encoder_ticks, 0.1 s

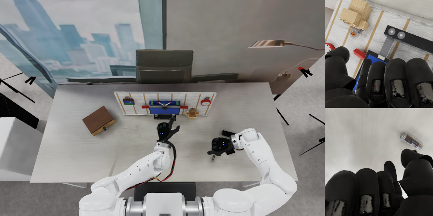R joints -63 -30 33 -65 -121 -50 -78, 305 -302 47, -39 16 -91, -36 -93 -1, 18, tips -15 -134 191, -6 -157 189, -19 -118 105, -9 -115 98, 5 -116 88. L joints -106 74 156 -82 25 31 46, 468 -81 141, 46 -83 -30, 89 43 17, 32, tips -22 135 201, -15 169 194, -13 122 113, 1 121 103, 13 122 91. Camera 22 -5 1233, 45 1 -89, -2 -100 -2
1327,1702,2427,1314,667,1484,1158,18,-15,-134,191,-6,-157,189,-19,-118,105,-9,-115,98,5,-116,88,845,2895,3821,1117,2337,2401,2576,32,-22,135,201,-15,169,194,-13,122,113,1,121,103,13,122,91

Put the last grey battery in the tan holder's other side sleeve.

1356,1702,2372,1336,694,1489,1146,20,-14,-135,190,-6,-157,189,-19,-118,105,-9,-115,98,5,-116,88,845,2895,3821,1117,2337,2401,2576,33,-21,135,201,-15,169,193,-13,122,113,1,121,103,13,122,90
